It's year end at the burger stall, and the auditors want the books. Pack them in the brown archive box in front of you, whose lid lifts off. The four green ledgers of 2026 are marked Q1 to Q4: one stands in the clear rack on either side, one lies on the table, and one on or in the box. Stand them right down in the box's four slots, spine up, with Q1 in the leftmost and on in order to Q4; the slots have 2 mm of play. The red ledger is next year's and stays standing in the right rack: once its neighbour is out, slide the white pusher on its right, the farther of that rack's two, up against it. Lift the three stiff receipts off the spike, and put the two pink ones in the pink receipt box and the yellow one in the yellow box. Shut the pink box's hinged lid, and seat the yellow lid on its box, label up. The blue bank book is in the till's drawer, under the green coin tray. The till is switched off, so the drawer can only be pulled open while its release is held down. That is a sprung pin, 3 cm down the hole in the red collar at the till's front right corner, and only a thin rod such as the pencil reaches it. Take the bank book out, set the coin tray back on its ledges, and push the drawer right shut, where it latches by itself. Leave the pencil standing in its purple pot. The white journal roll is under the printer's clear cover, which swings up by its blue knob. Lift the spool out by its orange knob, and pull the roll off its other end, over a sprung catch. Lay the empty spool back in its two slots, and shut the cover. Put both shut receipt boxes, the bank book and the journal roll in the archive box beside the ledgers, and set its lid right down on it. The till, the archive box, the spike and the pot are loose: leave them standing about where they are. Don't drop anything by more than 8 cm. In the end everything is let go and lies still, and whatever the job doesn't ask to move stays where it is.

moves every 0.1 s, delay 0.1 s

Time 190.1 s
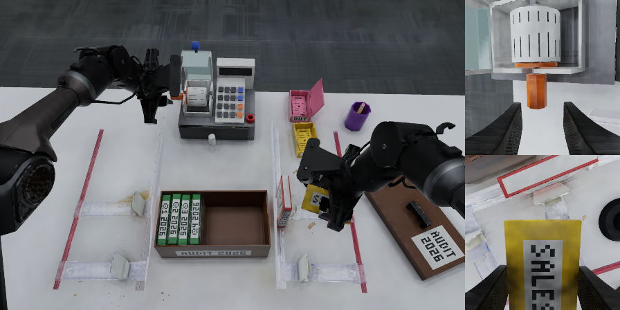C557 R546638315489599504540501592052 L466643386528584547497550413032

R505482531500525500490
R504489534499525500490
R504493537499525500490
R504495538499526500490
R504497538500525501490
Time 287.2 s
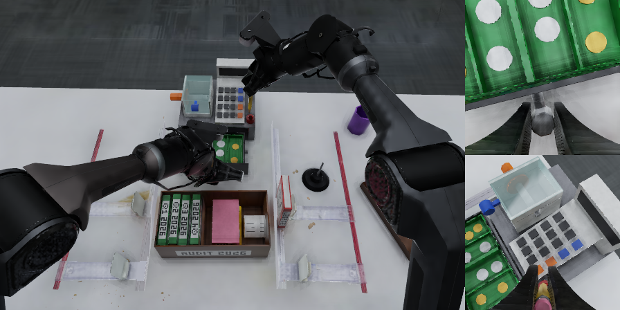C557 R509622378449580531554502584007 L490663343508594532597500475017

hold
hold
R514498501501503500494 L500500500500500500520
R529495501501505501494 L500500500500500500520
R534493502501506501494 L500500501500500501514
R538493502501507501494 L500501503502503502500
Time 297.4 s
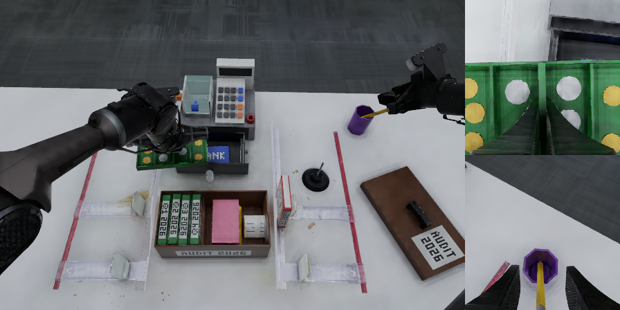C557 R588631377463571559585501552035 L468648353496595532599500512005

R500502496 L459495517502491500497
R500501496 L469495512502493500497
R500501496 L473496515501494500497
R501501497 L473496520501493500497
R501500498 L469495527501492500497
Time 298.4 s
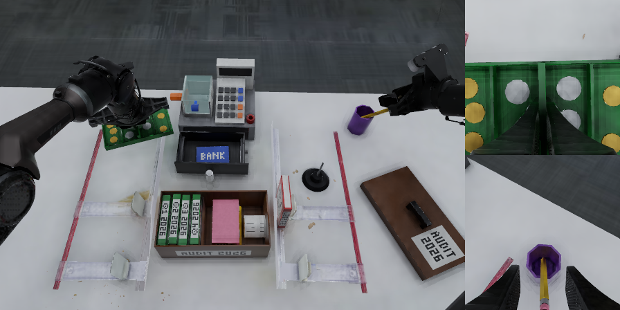C557 R588632375462572558585502553035 L444647370489594533594499533005

L479499515499495501497
L483499512499496501497
L484498511499496500497
L486498509499496500497
L488498507499497500497
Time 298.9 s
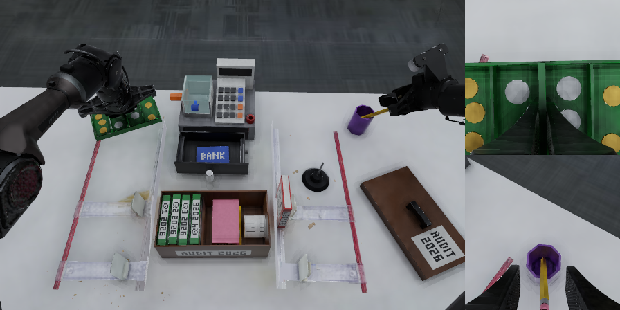C557 R588632375462572558585502553035 L437647376487594532592499539005

L490499505
L491499504499498501497
L491498504
L491498504499497501497
L492498503
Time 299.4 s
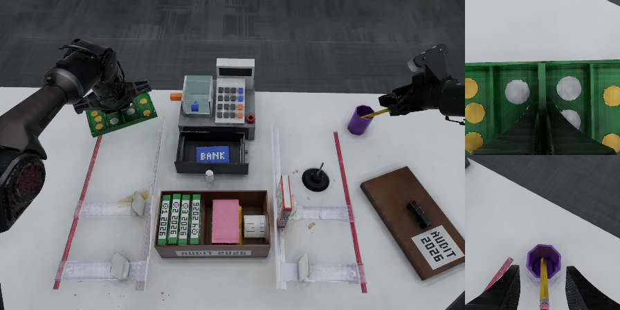C557 R588632375462572558585502553035 L435647379486594532591500540005

L494498501
L495498500
L496498499
L497498499
L497498499
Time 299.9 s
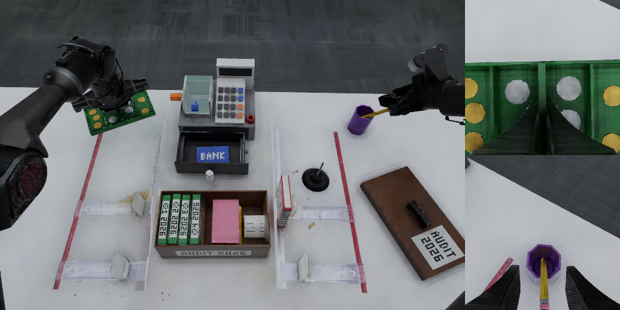C557 R588632375462572558585502553035 L434647380486594531591500541005

L497498499
L497499499
L498499499
hold
hold
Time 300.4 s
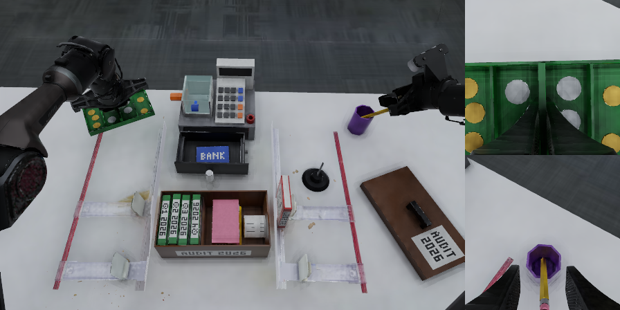C557 R588632375462572558585502553035 L433647379486594530591500542005

hold
R485501498498503499540
R471503496495505498540
R463505496493507498540
R459506496493508497527
R459507495492509497514
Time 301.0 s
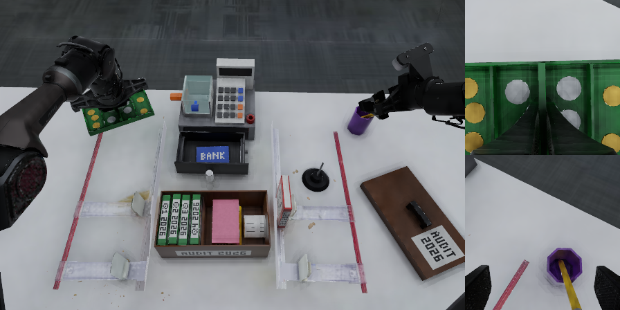C557 R579631374465576555587504549085 L433647379485594530591501542005

R459507495493509497500
R471506497495507497500
R471507497495506497500
R468507496495507497500
R463508495494508497500
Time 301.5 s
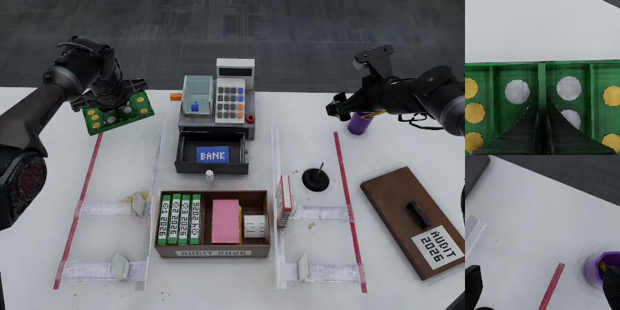C557 R563634372474583550592505540094 L433647379485594530591501542005

R470506497496506498500
R470507497496506498500
R467508496496506497500
R462508496495507497500
R470506497497504497500
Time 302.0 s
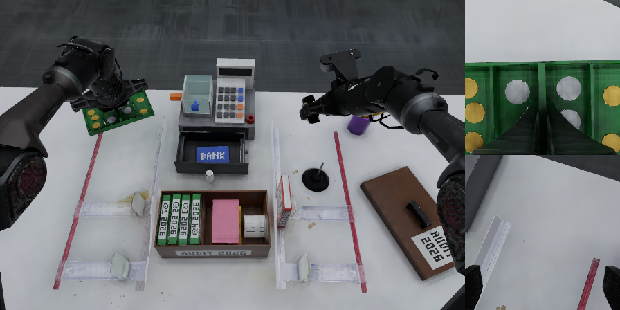C557 R548636369480588544595506532094 L433647379485594530591501542005

R470507499498504498500
R467510498497505498500
R461513497496506498500
R468512498497504498500
R468513496496503498500
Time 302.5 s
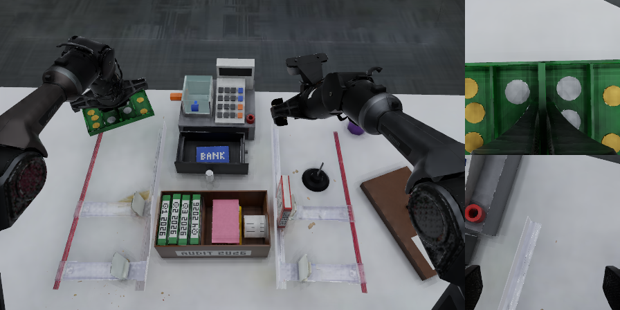C557 R535638367485590542597505526094 L433647379485594530591501542005

R466515495496503498500
R461516494495504498500
R468514495496503499500
R468514495496503498500
R465515495496503498500
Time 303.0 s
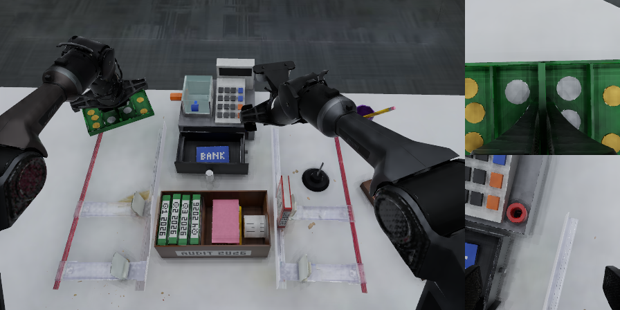C557 R522641365488592537598504521094 L433647379485594530591501542005

R461517494495504498500
R468515494496502498500
R468515494496502498500
R465515494496503498500
R464515494495504498500
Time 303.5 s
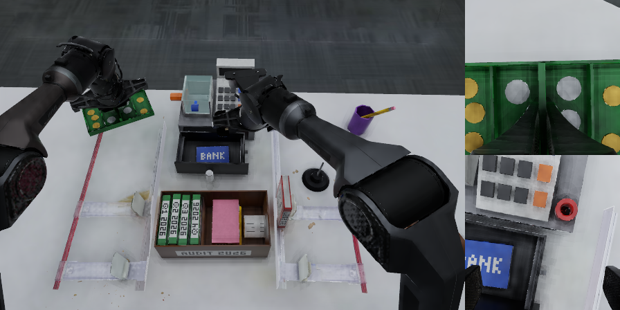C557 R507646363492594533599504515094 L433647379485594530591501542005

R469514494496503498500
R474513494497502497500
R478512495497501497500
R481512496497501498500
R484511497498501498500
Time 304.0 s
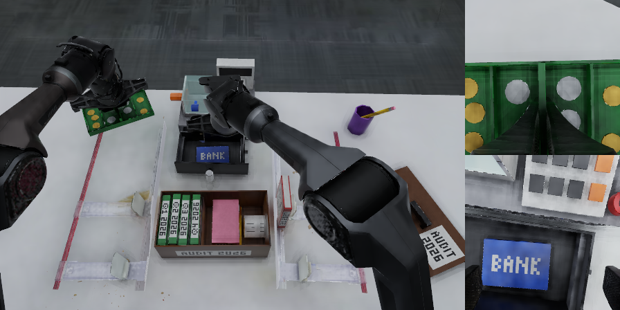C557 R496649361494596529599503512094 L433647379485594530591501542005

R487510497
R489509497499501498500
R490508498
R489509498498500498500
R489509498
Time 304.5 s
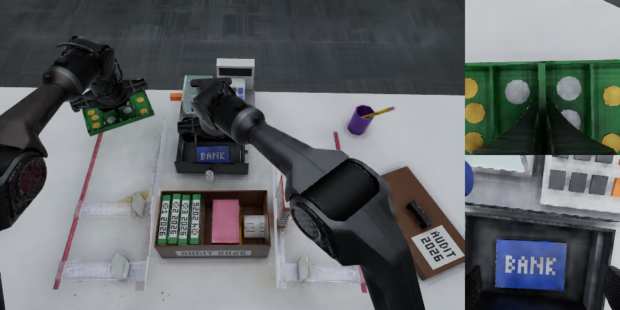C557 R492650361496596528600502509094 L433647379485594530591501542005

R491509498
R494508497
R496507498
R497506499
R498506499
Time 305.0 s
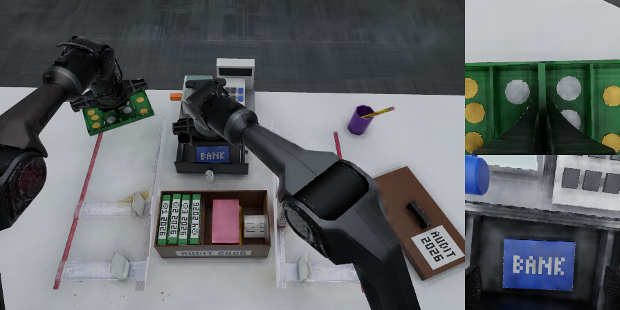C557 R490651361496596527600501509094 L433647379485594530591501542005

R498507499
R498506499
R499504499
hold
hold
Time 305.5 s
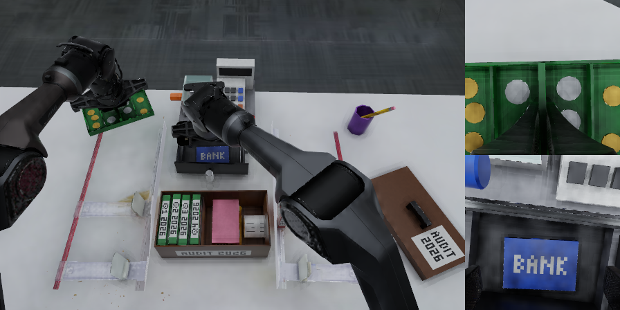C557 R490653360497597526600501509094 L433647379485594530591501542005

hold
R499511499500503501500
R499519498500505501500
R498521498500505501500
R498522498500503500500
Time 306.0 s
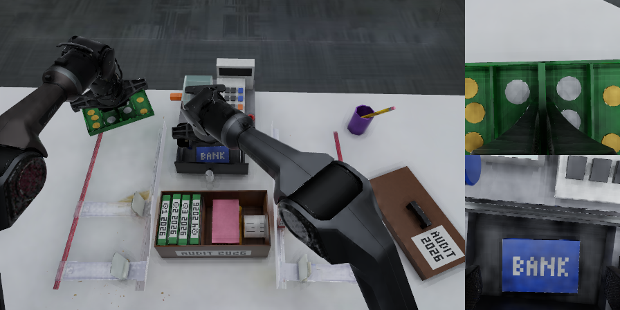C557 R490655360498597526600501506094 L433647379485594530591501542005

R499519500
R499516501
R499514501
R499510501
R500509500
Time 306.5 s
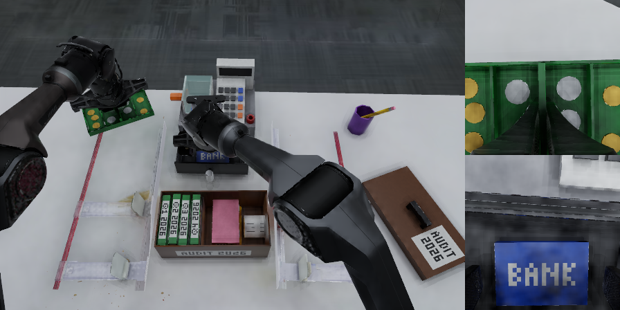C557 R489662359499597526600500504094 L433647379485594530591501542005

R500509500
R500510500
R500510500
R500509500
R499506500
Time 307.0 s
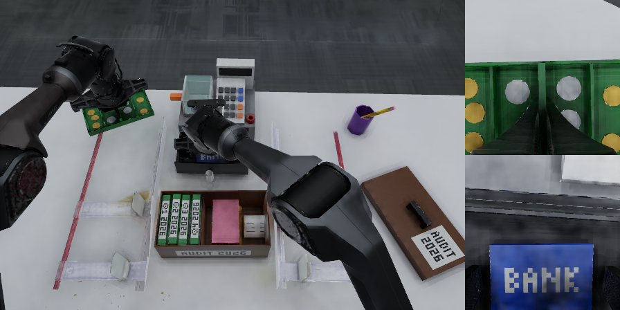C557 R490665359498596526600501504094 L433647379485594530591501542005

R499504500
R500502500
hold
hold
hold
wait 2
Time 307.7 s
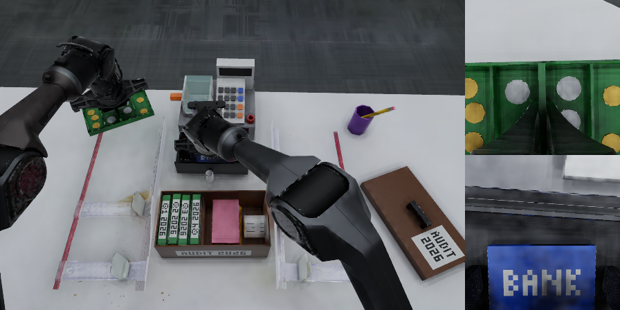C557 R489666359498596526600501504094 L433647379485594530591501542005

R500501500500500500476
R500500500500500500476
R500500500500500500486
R500500500500500500491
R500500500500500500491
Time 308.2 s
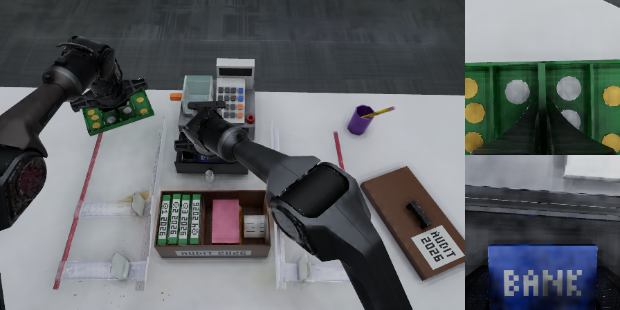C557 R489666359498596526600501504079 L433647379485594530591501542005

R500500500500500500491
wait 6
R500488500
R500475500
R501463499
R500453499
R499450499
R499451498
R503455485
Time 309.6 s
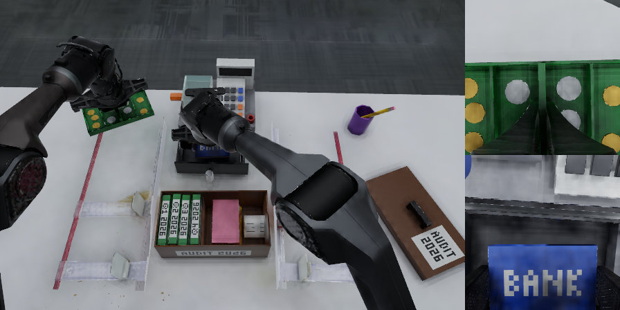C557 R489654360499596527600500504079 L433647379485594530591501542005

R506458473
R508470462499501501490
R508482456
R508491456
R508492459500502501490
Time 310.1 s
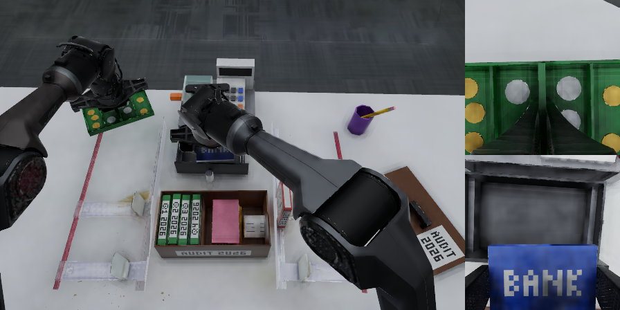C557 R493643345500597524600499503079 L433647379485594530591501542005

R508491460
R508490460
R508493460
R507496461502501502490
R506499465
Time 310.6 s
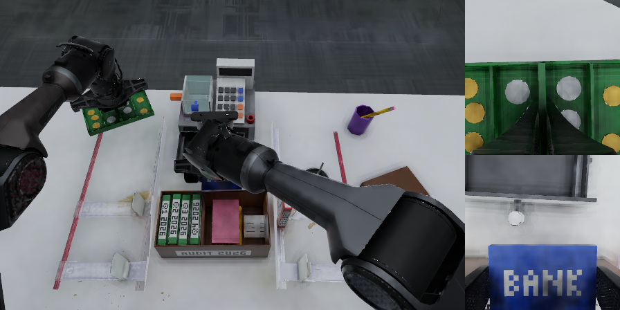C557 R496642330500597524600499502079 L433647379485594530591501542005

R504499474
R503500480501501501490
R503500484
R503501486
R503500488
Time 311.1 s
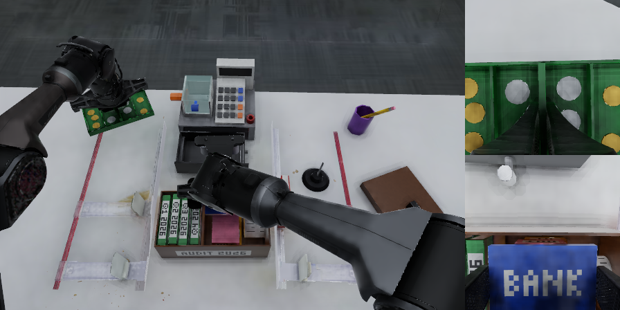C557 R499644318501597525600499501079 L433647379485594530591501542005

R501500490
R501499492501501502490
R501499493
R501499493
R501499492
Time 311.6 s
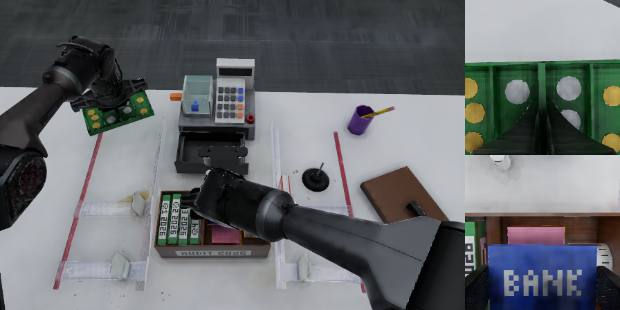C557 R500646315500597525600500500079 L433647379485594530591501542005

R500497495
R500496498
R500495500
R500496500
R500496500
R500496500
R500497500
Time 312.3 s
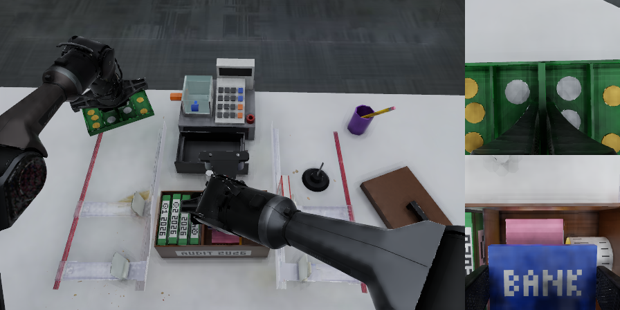C557 R500646313500597525600500500079 L433647379485594530591501542005

R500498500
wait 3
R499501501
R498502502
R498502502
R499502501
R499502501
R499502501
R499508501
R499514501
R499517501
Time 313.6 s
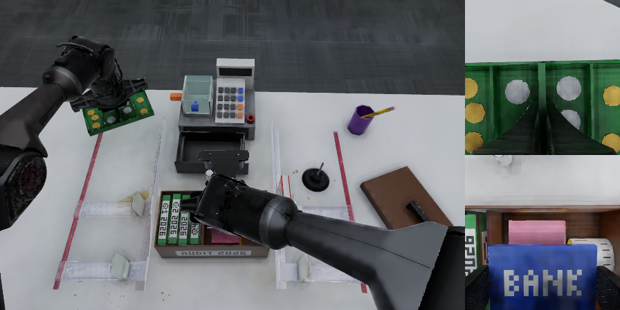C557 R499646314499596526600501500079 L433647379485594530591501542005

R501518500
R501514499
R501511499
R502507499
R502505499
